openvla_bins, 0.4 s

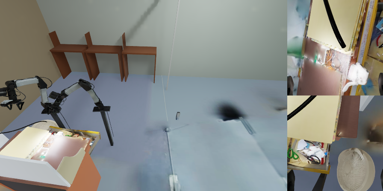R -1266 129 1303, 0 97 23, -100 -1 2, 97. L -961 184 1374, -42 89 -18, -13 14 98, 97. Camera 1210, 0 -77 -64

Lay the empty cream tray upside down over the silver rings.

128 128 128 128 128 128 254 128 128 128 127 127 128 255
